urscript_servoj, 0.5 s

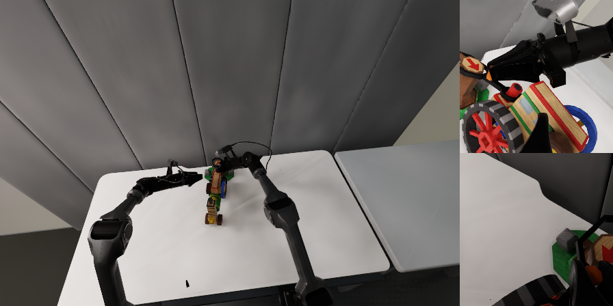R joints 13 151 -137 42 49 -42, 598 -31 131, 44 64 -63, 65 -71 -27, 14. L joints -5 120 -88 -90 59 80, 486 61 222, 33 -91 -26, -67 -42 61, 55. Camera -75 -47 1007, 65 -4 -76, -9 -100 -3
servoj([0.2258, 2.6272, -2.3922, 0.7251, 0.8527, -0.7293]) # right
rq_move(220) # right
servoj([-0.0886, 2.0883, -1.5294, -1.5676, 1.0314, 1.4000]) # left
rq_move(115) # left

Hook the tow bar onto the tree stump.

servoj([0.2188, 2.6510, -2.4547, 0.6948, 0.9147, -0.6735]) # right
rq_move(255) # right
